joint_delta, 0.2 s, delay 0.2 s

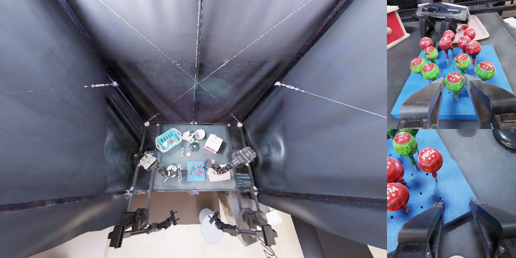R joints 34 11 50 85 -47 -38, -69 -96 30, 37 72 -59, 90 -43 4, 31. L joints -40 24 50 -52 -69 19, -141 55 68, 12 -98 -19, -99 -10 -10, 26. Camera -252 44 1246, 44 -3 -90, 0 -100 3

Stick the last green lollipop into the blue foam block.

R498499497504509496499 L500505498502494496485
